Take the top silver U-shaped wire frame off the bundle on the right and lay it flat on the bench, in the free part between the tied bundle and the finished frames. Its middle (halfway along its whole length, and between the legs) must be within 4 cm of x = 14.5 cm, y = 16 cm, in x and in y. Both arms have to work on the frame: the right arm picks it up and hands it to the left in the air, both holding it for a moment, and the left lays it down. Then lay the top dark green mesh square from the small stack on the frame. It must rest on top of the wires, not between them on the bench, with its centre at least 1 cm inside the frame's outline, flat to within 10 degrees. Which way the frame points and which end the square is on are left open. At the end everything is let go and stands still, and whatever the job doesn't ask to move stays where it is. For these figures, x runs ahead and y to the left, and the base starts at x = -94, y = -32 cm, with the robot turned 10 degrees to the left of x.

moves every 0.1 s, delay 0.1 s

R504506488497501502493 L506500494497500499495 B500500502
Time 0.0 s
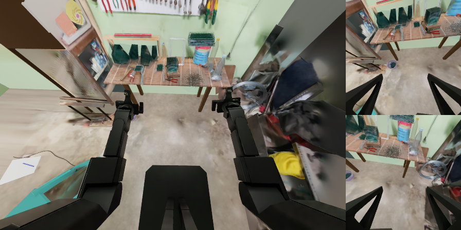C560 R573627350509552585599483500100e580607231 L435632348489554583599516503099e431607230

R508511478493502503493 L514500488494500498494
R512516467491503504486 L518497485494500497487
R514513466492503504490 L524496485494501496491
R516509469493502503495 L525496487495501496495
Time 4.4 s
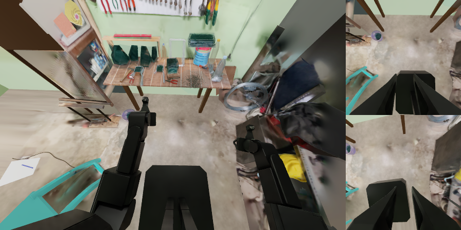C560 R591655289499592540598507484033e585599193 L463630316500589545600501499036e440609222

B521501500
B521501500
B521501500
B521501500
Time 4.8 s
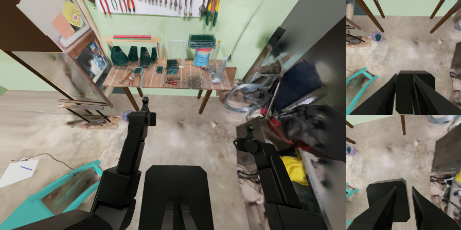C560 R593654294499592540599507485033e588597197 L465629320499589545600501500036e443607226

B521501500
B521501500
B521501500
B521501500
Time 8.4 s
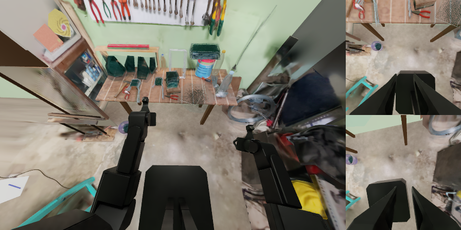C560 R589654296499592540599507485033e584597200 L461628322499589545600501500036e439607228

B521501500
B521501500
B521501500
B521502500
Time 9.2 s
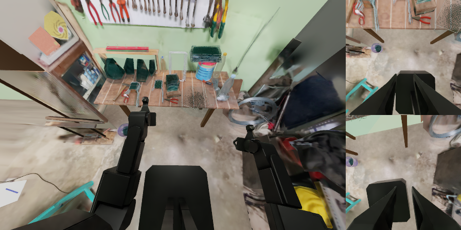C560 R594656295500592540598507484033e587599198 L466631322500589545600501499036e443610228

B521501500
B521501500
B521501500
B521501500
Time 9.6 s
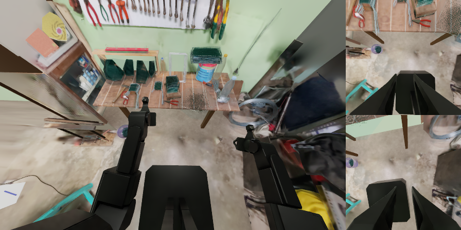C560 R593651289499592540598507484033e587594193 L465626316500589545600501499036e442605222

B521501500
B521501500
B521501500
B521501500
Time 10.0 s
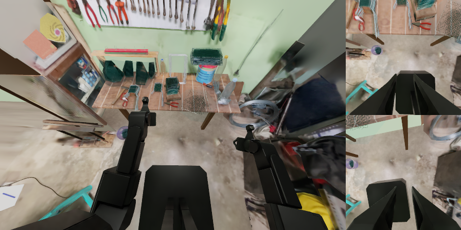C560 R594656293499592540599507485033e588599196 L466631319499589545600501500036e444610225

B521501500
B521501500
B520501500
B520501500
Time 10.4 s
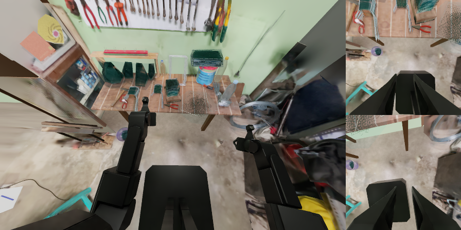C560 R591658294499592540598507484033e585601197 L463632320500589545600501499036e440611226

B520501500
B521501500
B521501500
B521501500
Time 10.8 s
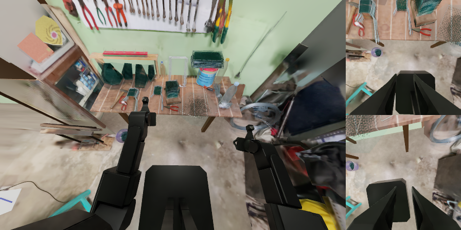C560 R594654291500592540598507484033e588597195 L466629319500589545600501499036e443608225

B521501500
B521502500
B521502500
B521502500
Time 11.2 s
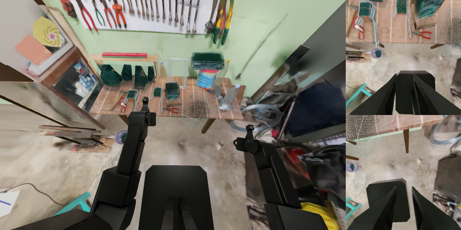C560 R594656293499592540599507485033e589600196 L466631318499589545600501500036e444610224

B521501500
B521501500
B521501500
B521501500
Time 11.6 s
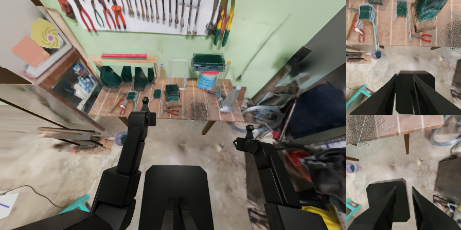C560 R594649295499592539599507485033e588593199 L465624321499589545600501500036e443603227

B521501500
B521501500
B521501500
B521501500
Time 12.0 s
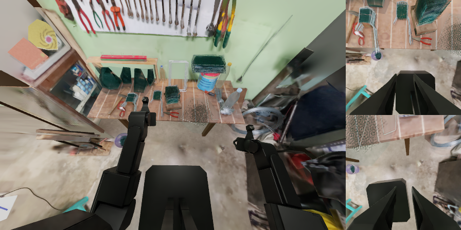C560 R591660292499592540598507484033e585604195 L463635319500589545600501499036e440614225

B521501500
B521501500
B521501500
B521501500
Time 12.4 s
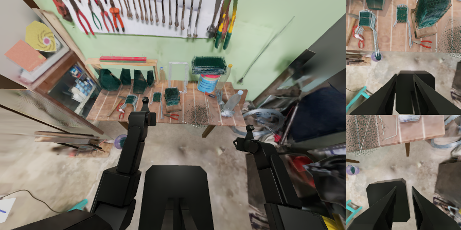C559 R594654295499592540599507485033e588598198 L465629321499589545600501500036e443608226

B521501500
B521501500
B521501500
B521501500
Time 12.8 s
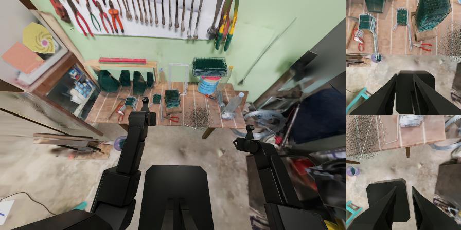C560 R595657295499592539599507485033e590600199 L467632321499589545600501500036e445610227

B521501500
B521501500
B521501500
B521502500
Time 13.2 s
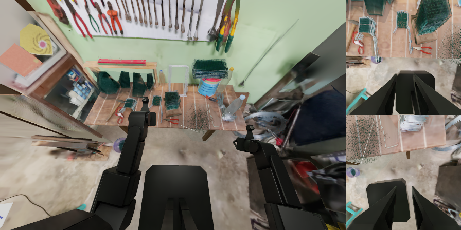C560 R591657293499592539599507485033e586601197 L463632319499589545600501500036e441611225

B521502500
B521502500
B521501500
B521501500
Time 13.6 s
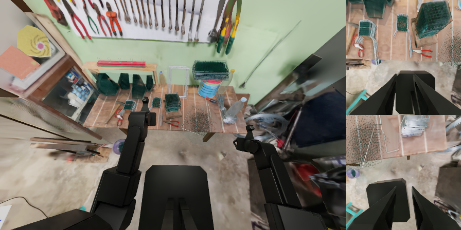C559 R599655297498592539599507487033e596598200 L470630320499589545600501502036e450609226

B521501500
B521501500
B521501500
B521501500
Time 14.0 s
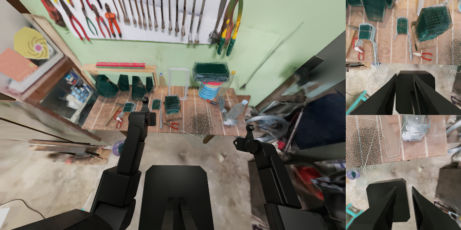C560 R595659296499592539599507485033e590602200 L467634322499589545600501500036e445612228

B521501500
B521501500
B521501500
B521501500
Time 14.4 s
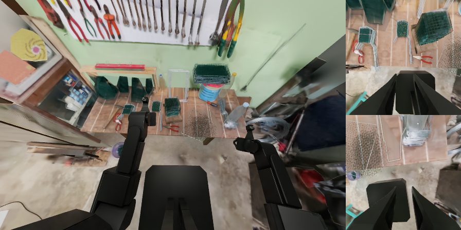C560 R591654292499592540598507484033e585597196 L463629319500589545600501499036e440607225

B521501500
B520501500
B520501500
B520501500
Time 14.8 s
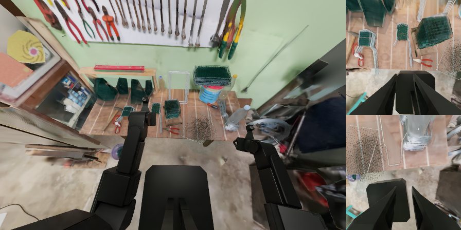C559 R594656293499592540599507484033e588599197 L466631320500589545600501499036e444609226

B521501500
B521501500
B521501500
B521502500
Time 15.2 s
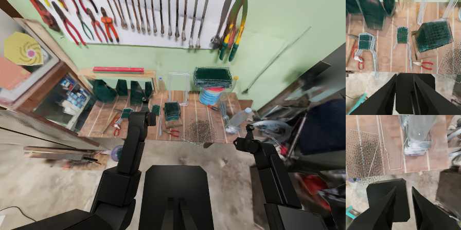C560 R593653288499592539599507485033e587596192 L465627314499589545600501499036e442606220

B521502500
B521502500
B521501500
B521501500
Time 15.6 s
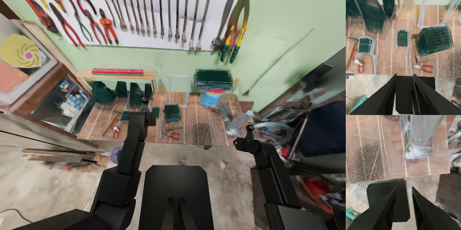C559 R594654295499592539599507485033e588598199 L466629321499589545600501499036e443608227

B521501500
B521501500
B521501500
B521501500
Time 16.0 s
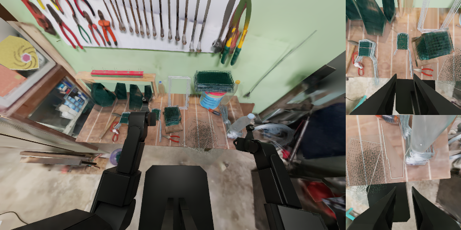C561 R595656291499592540599507485033e589599195 L467630318499589545600501499036e444609223

B521501500
B521501500
B521501500
B521501500
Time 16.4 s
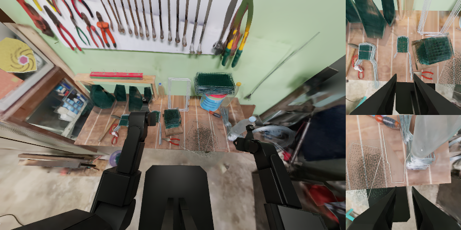C559 R598654295499592540598507484033e592598199 L470629322500589545600501499036e447608228

B516501500
B511501500
B506501500
hold
